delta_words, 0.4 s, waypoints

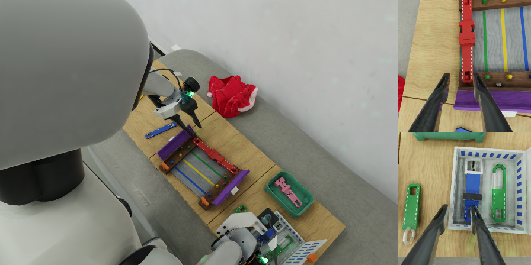R 131 673 165, 51 74 43, 63 2 -77, 26. L -13 639 429, 57 73 -37, -66 15 -73, 27. Camera 755, 0 84 55, 100 0 0

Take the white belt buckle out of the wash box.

R right 2 down 2 near 14 tipnear 2 cw 3 open 1 L right 0 open 1
